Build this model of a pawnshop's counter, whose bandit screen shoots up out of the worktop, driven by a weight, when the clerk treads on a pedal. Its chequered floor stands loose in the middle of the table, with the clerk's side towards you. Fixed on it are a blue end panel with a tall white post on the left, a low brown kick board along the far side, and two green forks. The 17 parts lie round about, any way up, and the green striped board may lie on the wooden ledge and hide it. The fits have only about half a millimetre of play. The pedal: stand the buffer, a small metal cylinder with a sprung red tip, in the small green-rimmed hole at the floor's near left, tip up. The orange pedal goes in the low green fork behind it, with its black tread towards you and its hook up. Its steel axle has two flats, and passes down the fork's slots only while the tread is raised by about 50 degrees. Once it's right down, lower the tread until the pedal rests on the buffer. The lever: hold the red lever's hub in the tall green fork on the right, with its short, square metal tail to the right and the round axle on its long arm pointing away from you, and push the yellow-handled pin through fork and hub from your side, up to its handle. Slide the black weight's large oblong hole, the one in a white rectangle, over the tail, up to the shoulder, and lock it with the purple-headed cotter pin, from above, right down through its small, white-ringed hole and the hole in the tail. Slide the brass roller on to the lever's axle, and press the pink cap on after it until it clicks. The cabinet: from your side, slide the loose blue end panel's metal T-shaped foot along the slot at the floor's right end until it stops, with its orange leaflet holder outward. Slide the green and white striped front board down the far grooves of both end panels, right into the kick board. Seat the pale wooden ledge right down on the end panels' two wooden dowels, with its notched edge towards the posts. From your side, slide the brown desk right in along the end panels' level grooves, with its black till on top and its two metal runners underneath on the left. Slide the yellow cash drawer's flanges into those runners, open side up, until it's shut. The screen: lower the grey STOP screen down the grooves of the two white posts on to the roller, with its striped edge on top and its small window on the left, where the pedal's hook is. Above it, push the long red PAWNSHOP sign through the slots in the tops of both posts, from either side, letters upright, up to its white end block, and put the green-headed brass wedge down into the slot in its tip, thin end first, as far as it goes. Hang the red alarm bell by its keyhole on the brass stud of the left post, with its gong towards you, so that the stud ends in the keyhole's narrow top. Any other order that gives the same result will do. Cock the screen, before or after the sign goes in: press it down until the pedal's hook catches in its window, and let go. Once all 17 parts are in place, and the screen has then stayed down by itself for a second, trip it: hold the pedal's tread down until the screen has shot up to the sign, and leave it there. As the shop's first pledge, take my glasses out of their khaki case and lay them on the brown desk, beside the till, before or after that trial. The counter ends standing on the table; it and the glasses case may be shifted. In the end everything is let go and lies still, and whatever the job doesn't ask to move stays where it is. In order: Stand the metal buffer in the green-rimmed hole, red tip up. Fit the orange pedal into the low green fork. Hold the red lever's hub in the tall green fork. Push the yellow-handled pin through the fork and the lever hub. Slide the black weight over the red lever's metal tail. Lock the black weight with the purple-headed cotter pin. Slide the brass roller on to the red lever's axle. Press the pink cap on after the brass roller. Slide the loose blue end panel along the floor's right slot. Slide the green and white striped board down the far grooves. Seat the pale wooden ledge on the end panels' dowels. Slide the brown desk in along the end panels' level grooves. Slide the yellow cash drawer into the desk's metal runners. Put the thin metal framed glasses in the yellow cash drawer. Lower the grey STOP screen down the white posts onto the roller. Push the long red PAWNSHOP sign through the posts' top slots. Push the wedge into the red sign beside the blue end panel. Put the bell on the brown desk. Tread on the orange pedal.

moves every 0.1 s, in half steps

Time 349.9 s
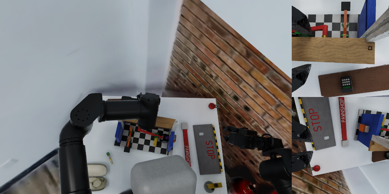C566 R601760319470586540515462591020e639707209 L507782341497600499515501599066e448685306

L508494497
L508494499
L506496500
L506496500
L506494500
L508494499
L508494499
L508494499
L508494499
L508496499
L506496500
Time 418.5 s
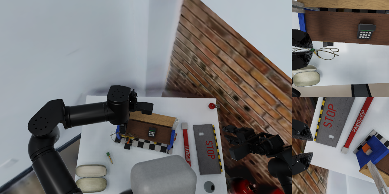C566 R601760319470586540466451580028e639706209 L480763319497593463487463408005e421683298

L546504551504504500500
L539506539
L528504526502502500500
L522508522
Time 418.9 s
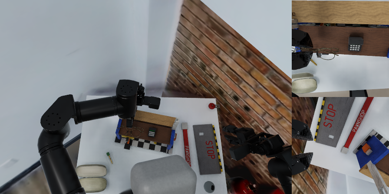C566 R601760319470586540466451580028e639706209 L487764327497594465486465408005e429683302

L520510521502504500500e527490510
L517510517e525488508
L511508515
L511508511
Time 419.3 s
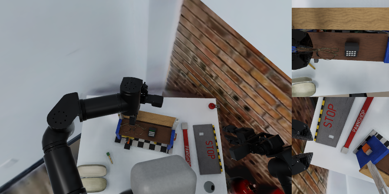C566 R601760319470586540466451580028e639706209 L490766330497594466484466407005e433682303

L509506507
L504508504
L502512504
L504516502
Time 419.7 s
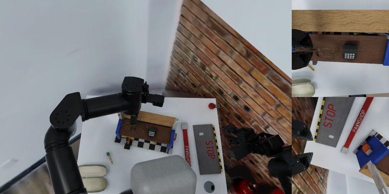C566 R601760319470586540466451580028e639706209 L491767331497594466484466407005e435683304

L504514502
L502508502e504494502
Le502490500
hold
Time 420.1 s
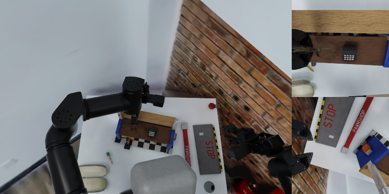C566 R601760319470586540466451580028e639706209 L491769331496594466484465407005e436683304

hold
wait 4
L500504500502502498500
L500508500
L500510498
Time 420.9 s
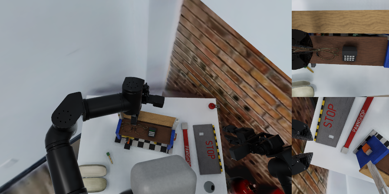C566 R601760319470586540466451580028e639706209 L491769331497594466483466407005e435683304

L500510500502502498500
L500506500
hold
hold
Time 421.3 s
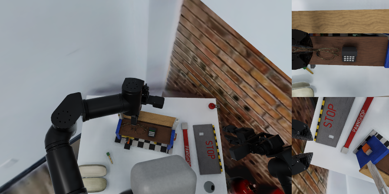C566 R601760319470586540466451580028e639706209 L491770331497594467482467407005e435683304

hold
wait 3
L500502500500500500514
L500502500500500500509
L500500500500500500507
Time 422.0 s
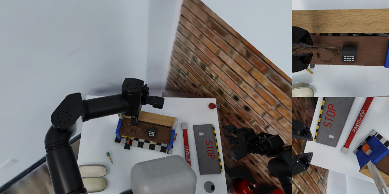C566 R601760319470586540466451580028e639706209 L491771331497594467482467407014e435684304

hold
hold
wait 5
R502502494500492496500 L500488504
R505504488497484492500 L500476506
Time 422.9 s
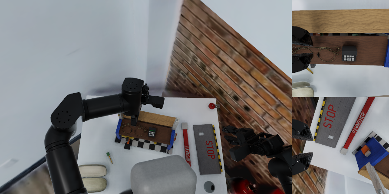C566 R600760318469587540464451579028e639706209 L491770331497594467482467407014e435683304

R511510485495476486500 L490462497504498496500
R513514483495472484500 L479456486505496492500
R513518483495472484500 L466458470509494487500
R511520485495474486500 L457464461511492487500
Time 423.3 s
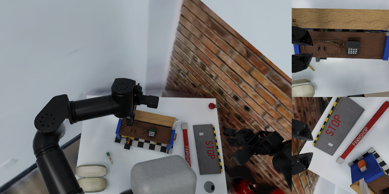C566 R602763314472591530443459571028e642702214 L486762328504596472484473405014e423680299

R509518487495480488500 L459472461509494489500
R507522487495482488500 L457480461511494487500
R505526488495480488500 L449484458513492485500
R505526488495478488500 L441484456513490485500
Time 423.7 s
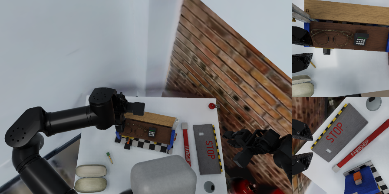C566 R604767312475594524430466562028e643698218 L477758320514597481487482402014e406680287

R503518492495486492500 L464490471507494491500
R503518492496486494500 L460494477510494493500
R503524490495480490500 L446494476515494491500
R507530489495478488500 L432492471517490487500
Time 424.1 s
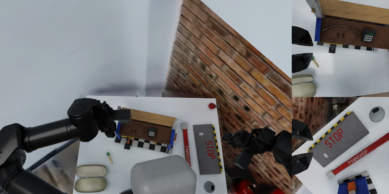C566 R604770311478596519422471555028e644696222 L468756316520597489490490401014e395681275

R501520492497486492500 L457494481511494491500e452516421
R503520492495488492500 L453498487512492493500
R503526490495482490500 L443498486517492491500
R505532490495478488500 L425498485519488491500
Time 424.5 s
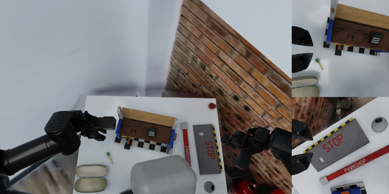C566 R605775309482597515414477546028e645693227 L458755313527596501495502400014e384684256

R503522492496486494500 L453500487512492495500
R501522492496484494500 L452506496512492495500
R503528490495480490500 L442508502520492495500
R503534488495478488500 L424510504520486495500
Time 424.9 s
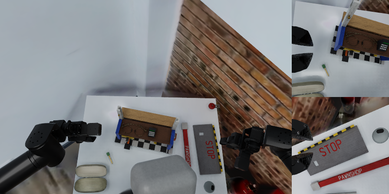C566 R606780308487599510407484533028e645689234 L445755313530594517502517401014e381685233

R505536488495476486500 L428514507520486495500
R505540488493474486500 L427518519522486496500
R503534488493478488500 L437518517518488497500
R505540486493474486500 L447518518514488497500e507486459
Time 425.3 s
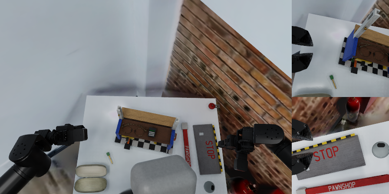C566 R607787306495600505402494518028e645684243 L432758318531589533510532406014e381685218

R505544486493472486500 L453518521514490499500e504486474
R503534488493480490500 L467514514510494499500
R503530490495486492500 L484508505
R504530494497486492500 L496504498
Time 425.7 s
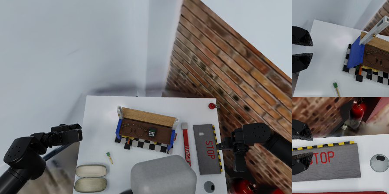C566 R608794305501600502400501504028e643681251 L427759320530587540514537408014e382683215

R501528490495486492500
R501522492498490494500
R502514496498494498500
R500512494e495494514
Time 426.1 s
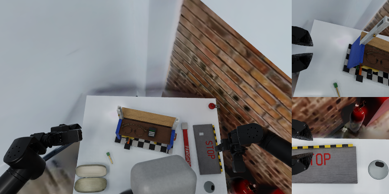C566 R608798304504600501400504498028e642680255 L427759320530587540514537408014e382683214

R502514498500496498500
R502514498
R498514496498496498500
R500514494
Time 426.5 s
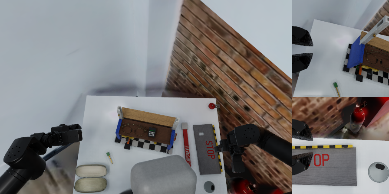C566 R608800304505600501400505496028e641680257 L427759320530587540514537408014e382683214

R502510498
R502506498
hold
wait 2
R500516498500498498500
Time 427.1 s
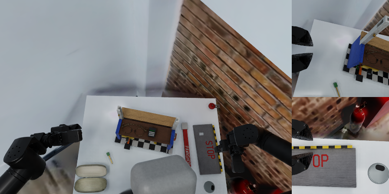C566 R608802304506600501400506495028e640680258 L427760320530587540514537408014e382683214

R498530496
R497522492
R501520492
R502520498
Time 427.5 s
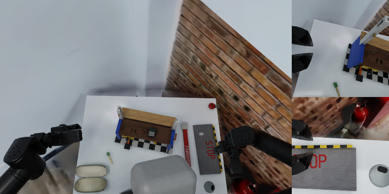C566 R608806303506600501400506495028e639681261 L427760320530587540514537408014e382683214

R502522496498498500500
R500518496
R500514498
R500508498
